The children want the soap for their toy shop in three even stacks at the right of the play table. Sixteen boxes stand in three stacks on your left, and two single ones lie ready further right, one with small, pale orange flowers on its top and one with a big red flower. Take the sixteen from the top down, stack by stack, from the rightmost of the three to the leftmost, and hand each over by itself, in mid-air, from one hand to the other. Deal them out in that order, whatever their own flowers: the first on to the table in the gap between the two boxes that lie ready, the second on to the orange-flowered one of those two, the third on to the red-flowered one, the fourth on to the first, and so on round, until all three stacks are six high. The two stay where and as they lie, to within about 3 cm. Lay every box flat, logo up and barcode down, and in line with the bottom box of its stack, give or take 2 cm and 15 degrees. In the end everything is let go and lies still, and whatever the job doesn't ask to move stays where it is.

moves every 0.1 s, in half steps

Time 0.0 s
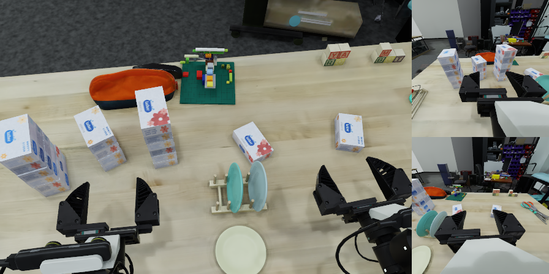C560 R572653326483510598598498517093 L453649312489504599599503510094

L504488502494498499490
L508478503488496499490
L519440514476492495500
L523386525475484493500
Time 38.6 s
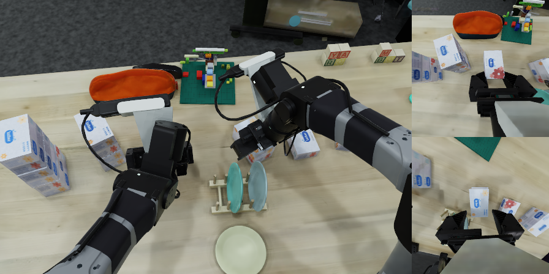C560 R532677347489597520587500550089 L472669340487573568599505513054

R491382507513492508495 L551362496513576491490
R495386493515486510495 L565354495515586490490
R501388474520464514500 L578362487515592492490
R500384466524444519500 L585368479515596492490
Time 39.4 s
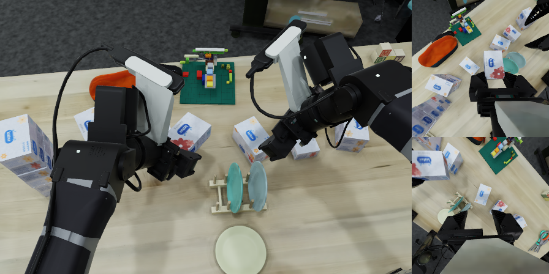C560 R537651338467592524560500580085 L488644329542577547577496437054

R487430422515406530500 L605418478517596492490
R472426424516406534500 L609426480519594492490
R450430442518406538500 L602436485519596490490
R438430463519408542500 L596444491519594488490
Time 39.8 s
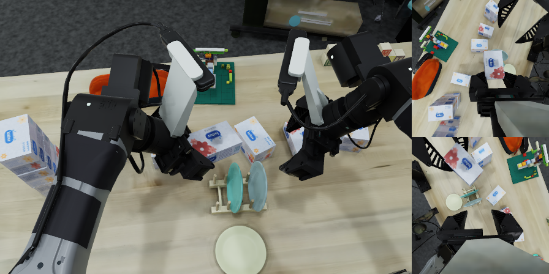C560 R536645326451587506522506597085 L500640325558579521543492410054

R440444483518422540500 L574452500521578488490
R451464490512438534500 L562456503522564486490
R466470496511460525500 L544456501522542486490
R476466499512476521500 L536456504520526486490
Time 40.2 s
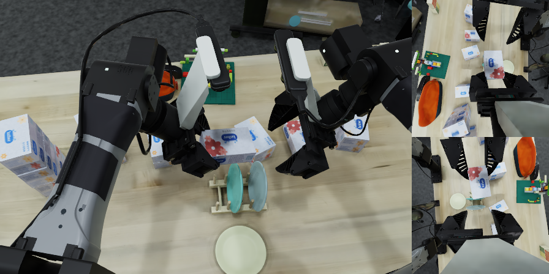C560 R530643325442581493494504600085 L505639325562578506517494402054

R482466500508486517500 L530458501514516485490
R486468498504492515500 L528460501510510487490
R488472499505494513500 L528464501508508487490
R490474499503494512500 L526466501508506487490
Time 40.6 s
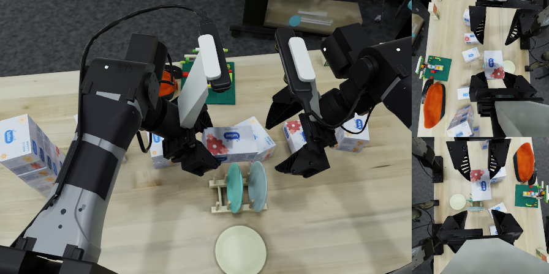C560 R529641325440579493491502600085 L507637326564576506513497401054

R492478501503496510500 L522472499505506489490
R494484501501498506500 L514480500503504492490
R496494500 L508486501
L504496500
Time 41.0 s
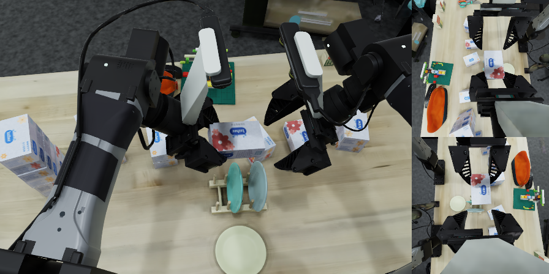C560 R528639325437577493489500599085 L509634326568573507511499401054

L500504498
L500504500
L498504500
L498504500
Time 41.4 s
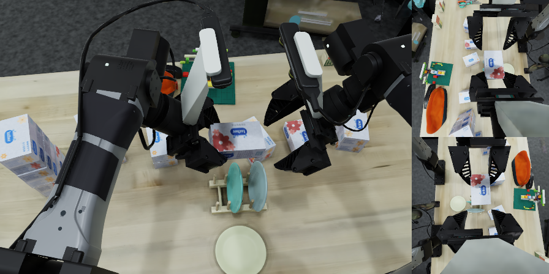C560 R528639325437577493489501599085 L509634326568573506511499401054

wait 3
R490502501500498500500
R480502502500496498500
R464502502
R448500498500496498500
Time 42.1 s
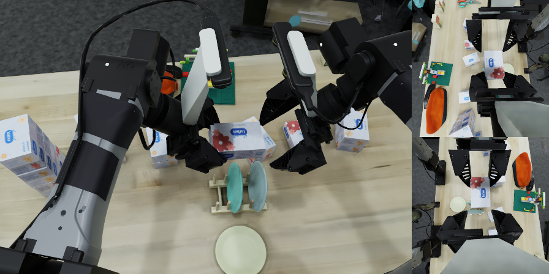C560 R525639325437577491487501599085 L509634326568573506511498401054

R450500498
R458500501
R472502503
R481502504500504496500
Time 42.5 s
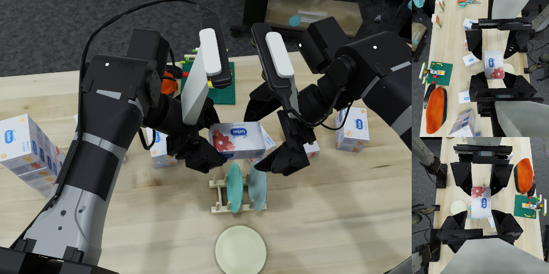C560 R518638324437577490485501599085 L509634326568573506511498401054

R489502505500504496493
R495502507502504496493
R497502508502504496491
R497502506502502498494
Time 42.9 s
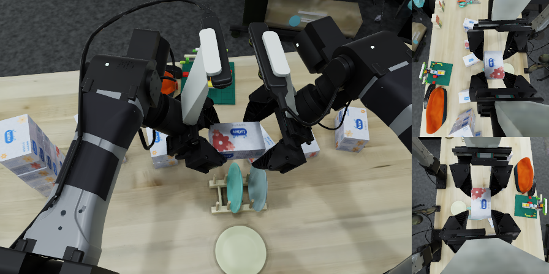C560 R517638324437577490486502599074 L509634326568573506511498401054

R497502506502502498467
R498502504502502498469
R498500500500500498484
R498500500500500498488
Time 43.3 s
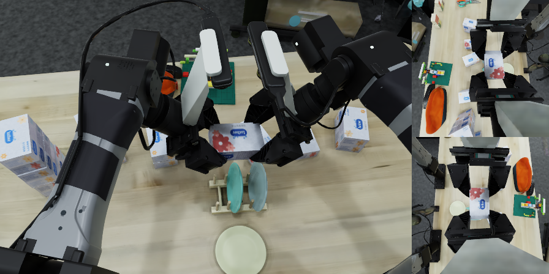C560 R517638325438578491487501599055 L509634325568574506511498401054

R498500500500500498488 L500500502502498500528
R498500500500500500488 L500500502502498500528
L500500500500498500516
R500494498 L498502496
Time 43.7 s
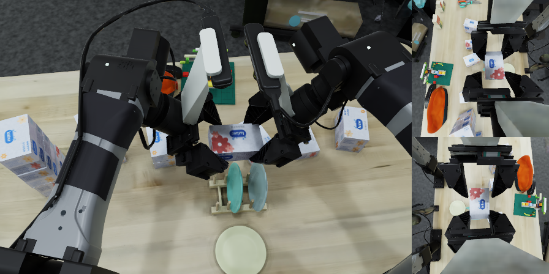C560 R517639325439579491487501599054 L509634326568573507511499401080

R508496501 L491498495
R516496502 L483496492
R536500506500504502490 L461498490500494500500
R555504510500508502490 L438500493502488500500
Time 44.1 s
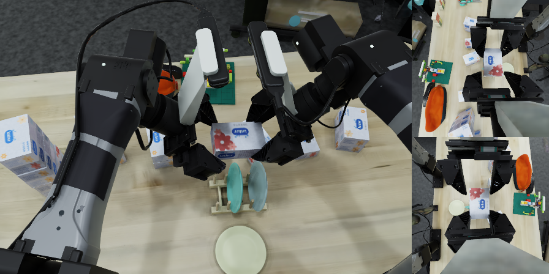C560 R519639327439579493489500599054 L506635326567574508514498401080

R567516516500526502490 L424514495502468498500
R567524514500542500490 L426526496502450496500
R563526513500558498490 L434538498501434494500
R563528515496570496490 L434548500495422493500
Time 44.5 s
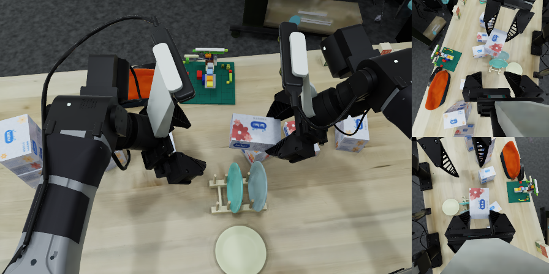C560 R528643332439579509510497599054 L495638328565570530537506407080

R564542517491576495490 L435562503489414493500
R564554521487582494490 L435574507483410492500
R564564525485584494490 L434580513483406492500
R563564527485586494490 L434584517485404492500
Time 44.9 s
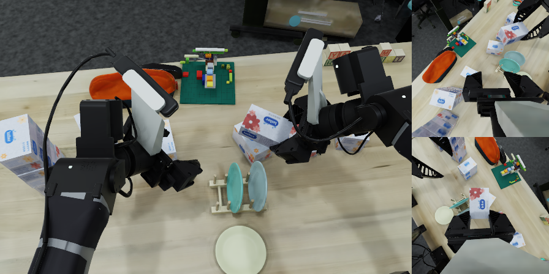C560 R535651338447580529546498589054 L487647331550566556572505431080

R561566527487586494490 L435586519487402492500
R561566527489588493490 L437586521489402495500
R560564523489588493490 L435584527490400497500
R560562523491588493490 L432580531492398497500
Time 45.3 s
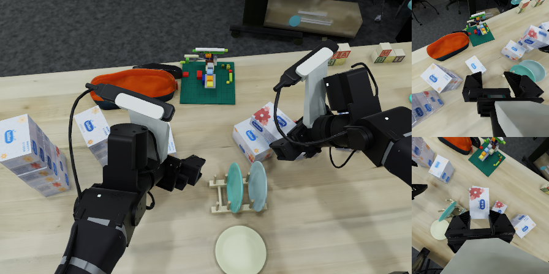C560 R542661344464583543577501563054 L482657335526565572594500466080

R560552521493588493490 L432572529496396500500
R560546519493590493490 L435570525496396502500
R553540512495576493490 L438552515498410504500
R549536510495564493490 L440532511501424506500
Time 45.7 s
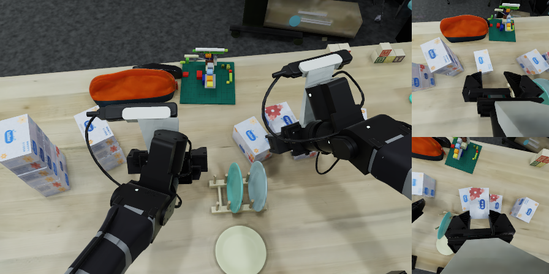C560 R546666347481585550595502531054 L478668338496568573600499506080

R542528505499542494490 L450506510507446505500
R534520502501526494490 L462490512507466505500
R528516499501516492490 L473482511507478505500
R525516497501510492490 L483484510507486505500
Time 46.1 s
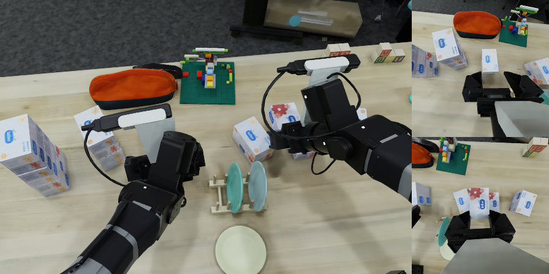C560 R548667348487585551598503520054 L474670338485568572598499521080

R523516497499508492490 L485486508505490507500
R521516494499506492490 L489488509503492506500
R517512496501504492490 L491490509504494504500
R512508497501504494490 L494494503
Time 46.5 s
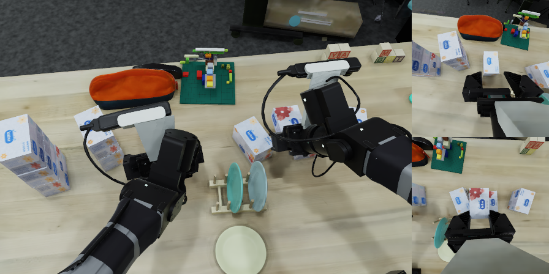C560 R550669347491586551599500517054 L473668339481566573597500525080

R506500499
hold
hold
hold
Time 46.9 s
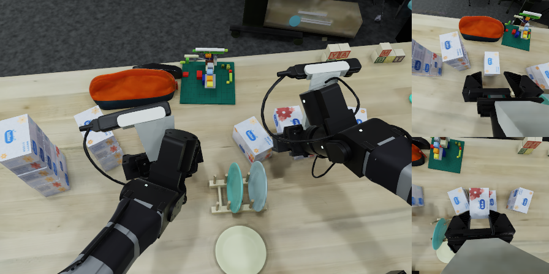C560 R551669347493586551599499516054 L472668339480565573597501526080

hold
R519502508500498502490 L501512506
R539508514 L502524514500502500500
R558528521500494502490 L499546522
R568548522500490500490 L495564524
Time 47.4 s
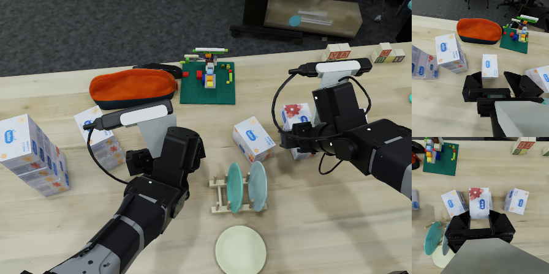C560 R558671351493584554599500513054 L474669344481563575597499526080

R545562511496486500490 L492570515492504503500
R520570500494484499490 L485570506489504505500
R499562494492484501490 L484558496489504505500
R497548492492488501490 L487554488488504503500
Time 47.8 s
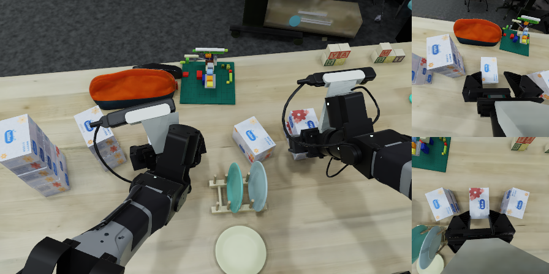C560 R563680352493584553599498516054 L474673348481561577597499526080

R496528496496490502490 L488554483486504502500
R496514500498492504490 L488552479486504502500
R498512498496494502490 L488552479486504502500
R498510498496494502490 L489550477486504502500
